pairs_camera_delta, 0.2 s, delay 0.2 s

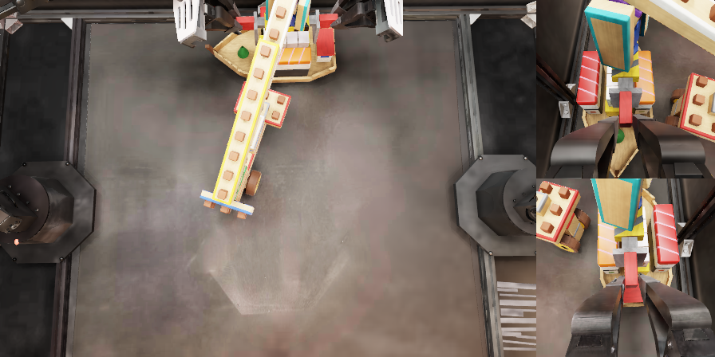R 118 -280 579, -71 13 70, -4 -99 14, 12. L -56 -274 577, 71 8 70, 3 99 -13, 11. Camera 697, 0 -13 -99

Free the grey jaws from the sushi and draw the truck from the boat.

R: position x=-17 y=+51 z=-10 rotation rx=+0.4 ry=+0.1 rz=+0.4 grip=-7 | L: position x=-22 y=+53 z=-12 rotation rx=+0.0 ry=-0.1 rz=-0.7 grip=-6
